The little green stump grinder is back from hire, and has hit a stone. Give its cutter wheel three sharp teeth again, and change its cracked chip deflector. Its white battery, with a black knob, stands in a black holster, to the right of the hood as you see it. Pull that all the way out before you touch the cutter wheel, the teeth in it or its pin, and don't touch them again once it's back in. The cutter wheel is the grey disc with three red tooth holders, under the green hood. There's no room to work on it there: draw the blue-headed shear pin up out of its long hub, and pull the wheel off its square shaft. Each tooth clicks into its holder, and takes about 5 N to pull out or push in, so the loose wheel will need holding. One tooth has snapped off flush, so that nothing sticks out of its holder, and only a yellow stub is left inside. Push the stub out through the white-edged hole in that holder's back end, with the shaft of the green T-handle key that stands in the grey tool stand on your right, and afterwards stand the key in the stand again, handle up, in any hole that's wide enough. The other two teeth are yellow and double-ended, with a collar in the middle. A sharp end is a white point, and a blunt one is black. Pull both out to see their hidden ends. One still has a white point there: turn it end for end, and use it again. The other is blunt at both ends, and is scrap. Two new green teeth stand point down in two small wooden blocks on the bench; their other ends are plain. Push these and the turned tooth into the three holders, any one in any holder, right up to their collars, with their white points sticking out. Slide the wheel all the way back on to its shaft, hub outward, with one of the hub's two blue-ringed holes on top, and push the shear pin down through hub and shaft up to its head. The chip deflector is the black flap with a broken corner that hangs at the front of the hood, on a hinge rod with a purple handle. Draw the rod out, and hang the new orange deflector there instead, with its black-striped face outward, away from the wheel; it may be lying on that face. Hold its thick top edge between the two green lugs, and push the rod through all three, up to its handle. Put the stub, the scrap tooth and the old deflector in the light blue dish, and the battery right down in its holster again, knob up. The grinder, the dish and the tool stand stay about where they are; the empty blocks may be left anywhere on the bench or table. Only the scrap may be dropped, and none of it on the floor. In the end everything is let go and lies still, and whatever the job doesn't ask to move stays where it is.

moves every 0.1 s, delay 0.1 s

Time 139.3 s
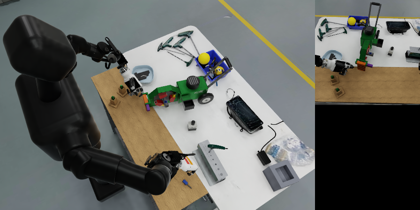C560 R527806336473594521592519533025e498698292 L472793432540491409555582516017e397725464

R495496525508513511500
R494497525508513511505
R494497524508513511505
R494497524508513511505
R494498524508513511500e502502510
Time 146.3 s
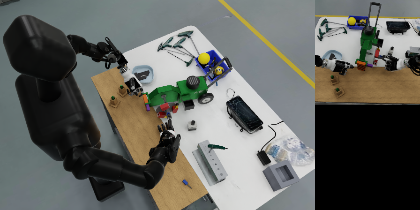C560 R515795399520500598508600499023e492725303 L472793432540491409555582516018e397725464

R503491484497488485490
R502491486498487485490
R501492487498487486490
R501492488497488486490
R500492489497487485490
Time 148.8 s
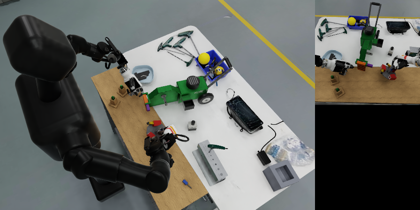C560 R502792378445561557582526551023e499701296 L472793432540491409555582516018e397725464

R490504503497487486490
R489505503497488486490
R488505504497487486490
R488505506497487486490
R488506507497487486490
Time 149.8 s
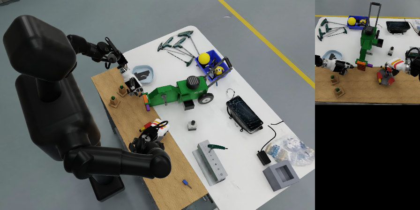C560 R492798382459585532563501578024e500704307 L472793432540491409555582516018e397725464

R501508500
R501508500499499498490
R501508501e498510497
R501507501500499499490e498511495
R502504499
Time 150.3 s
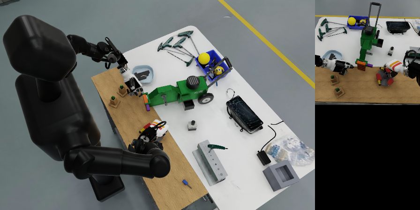C560 R492802382460587530561500579024e499707308 L472793432540491409555582516018e397725464

R503501499
R502500500
R502500501
R502500501
R502499501
hold
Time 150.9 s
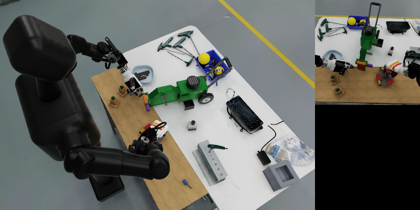C560 R492802382460587531561500579024e499709307 L472793432540491409555582516018e397725464

hold
R501503500
R501506500
R499506500
R499506500501501500490
R499507500e497512494
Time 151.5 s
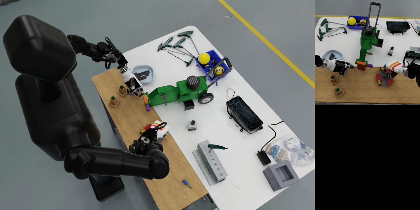C560 R493804382461587531561499579024e499710308 L472793432540491409555582516018e397725464

R499506499e497511493
R500503498
R500502498
R500502498
R500502498
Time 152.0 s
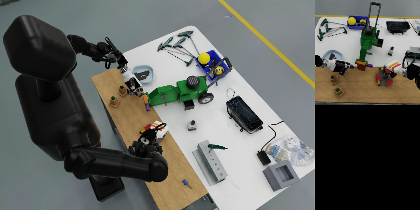C560 R492805383461586532561498579024e498713306 L472793432540491409555582516018e396725464

R501502498
R500502498
R500502498
R500502498
R501502498
R501502498
R500501498
R500501498
R501502498
R500501498
R500501498
L491491490505505495500
L482482479510510490500
L477477477511511489500
L477478480511511490500
L480481481511511489500
L483483481511511489500
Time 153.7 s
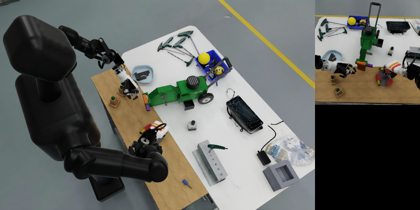C560 R492805383461586532562498579024e498713306 L463785422523502403571568518018e387717470

L485485481511511489500
L486486481511511489500
L488488482511511489500
L489489482511511489500
L491490482511511489500
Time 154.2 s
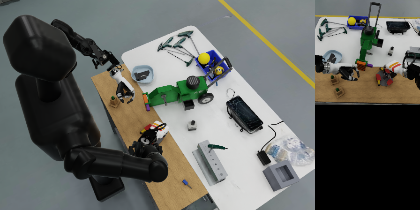C560 R492805383461586532562498579024e498713306 L456779412505520402587548514018e382711473

L491491482511511490500
L493493483511511490500
L494495484511512489500
L496496485511512489500
L497497484510511489500e503505499
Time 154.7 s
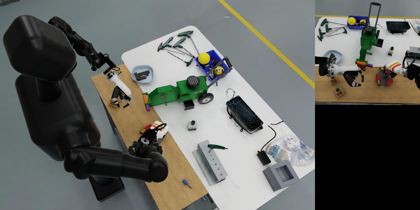C560 R492805382461586532562498579024e498713306 L452776404491540409596528503018e383709473

L499498484510511489500e505507498
L498501483510511490500
L500502484511512489505
L502502485511512489505
L504504486510512489500
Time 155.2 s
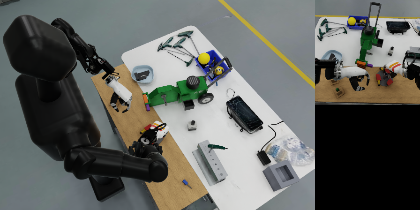C560 R493805382461586532562498579024e498713306 L452777397483561422599510487018e386711472

L505505486510512489500
L507507487510512489500
L508508487510512489500
L509511489511511489500
L510512489511511489500
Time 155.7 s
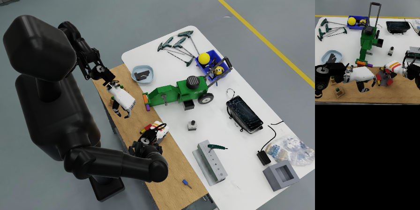C560 R493805382461586532562498579024e498713306 L455781392483578440594495467019e394715470

L511513490511512489500
L512514491511512489500
L514516492511512489500
L515518492510512490500
L518520493510512489500
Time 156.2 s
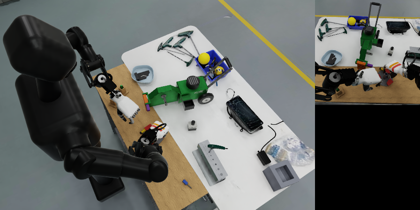C560 R493805382461586532562498579024e498713306 L461789389490592461583487446019e403719465

L519521494511511489500e518512485
L519521494510510490500
L515521494508509492500
L513517496506508494500
L507508497503504497500e515496492
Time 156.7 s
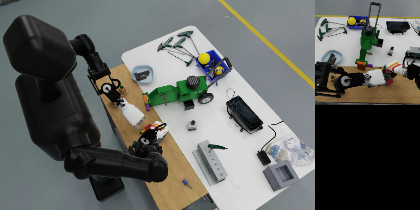C560 R493805382461586532562498579024e498713306 L470801387501598480568484428019e412723459

L507506498503503497500e516493493
L511505498504504495500
L510506498504504496500
L506506498503503497500
L505505498502503497500e514493492
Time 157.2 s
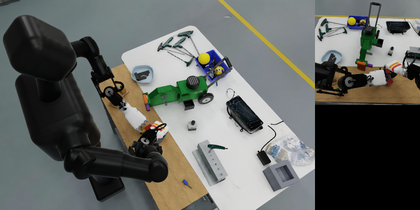C560 R493805382461586532562498579024e498713306 L473804387505599485564485424019e417722455

L504505498502502498500e515491492
L510500498502503497500
L506502498502503498500
L504504499502502498500
L502502498
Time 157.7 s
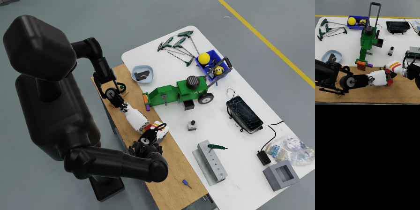C560 R493805382461586532562498579024e498713306 L475807387508599488560486421019e421720453

Le506496496
Le506495497
L503498499
L502499499
hold
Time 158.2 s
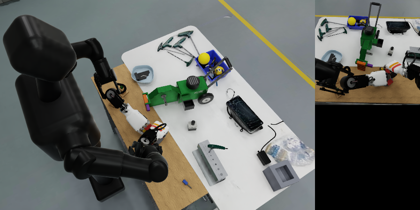C560 R493805382461586532562498579024e498713306 L475807387509599489560486421019e422720451

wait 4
L505505502
L509510503
L507509502
L502508498
L500509497e505502493
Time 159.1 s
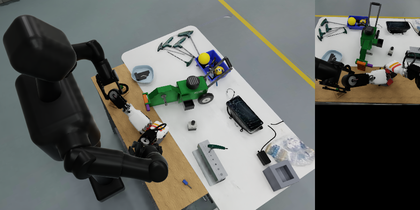C560 R493805382461586532562498579024e498713306 L478810388509599489560486421019e423721449

L499509498e505501493
L502503498
L501503499
L500505499
L499507498
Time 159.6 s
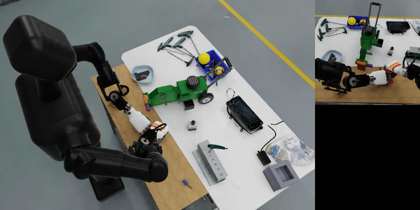C560 R493805382461586532562498579024e498713306 L479813387509599489560486421019e424722447

L499507498
L499506498
L499504499
L498502499
L498501499499501500478
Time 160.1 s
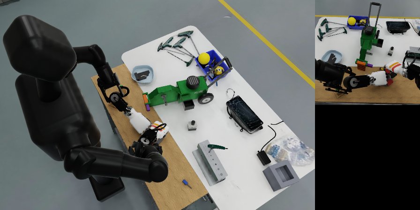C560 R493805382461586532562498579024e498713306 L479815387509599489560486421019e424724446

L499500499499501500478
L500500500500500500495
L500500500500500500495
L500500500500500500495
hold
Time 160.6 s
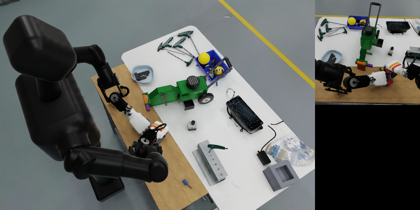C560 R493805382461586532562498579024e498713306 L478815387509599488559485421010e424724446

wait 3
L494500496
L488500491
L484500488
L483501487
L485501488
L484501488
